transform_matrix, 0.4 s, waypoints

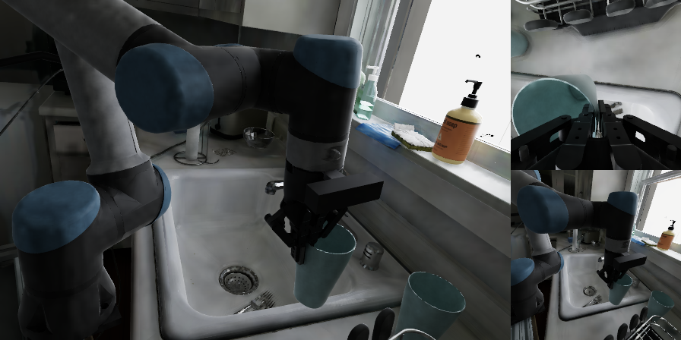R 288 -249 184, 11 -3 -99, -97 21 -12, 4. Camera -38 -497 490, 59 69 -42, 80 -59 14
matrix: -0.214 -0.970 0.112 0.288 -0.977 0.212 -0.025 -0.249 0.001 -0.115 -0.993 0.184; gripper: 0.004

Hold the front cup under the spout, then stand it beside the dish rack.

matrix: -0.219 -0.969 0.112 0.280 -0.976 0.217 -0.027 -0.272 0.001 -0.115 -0.993 0.160; gripper: 0.000
